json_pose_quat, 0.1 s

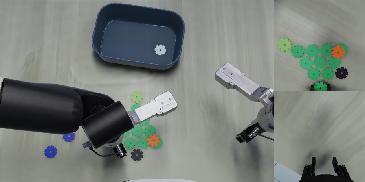R 274 -268 78, 0 0 -100, 64 -77 0, 42. L 254 62 23, 1 0 -100, -87 -49 -1, 32. Camera 149 2 858, 28 0 -96, -1 -100 -1
{"right": {"position": [0.274, -0.268, 0.078], "rotation": [0.001, -0.941, -0.339, 0.000], "gripper": 0.042}, "left": {"position": [0.254, 0.062, 0.023], "rotation": [0.002, -0.864, 0.504, -0.002], "gripper": 0.032}}

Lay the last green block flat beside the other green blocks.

{"right": {"position": [0.274, -0.268, 0.077], "gripper": 0.043}, "left": {"position": [0.253, 0.060, 0.016], "rotation": [0.001, -0.864, 0.504, -0.001], "gripper": 0.024}}
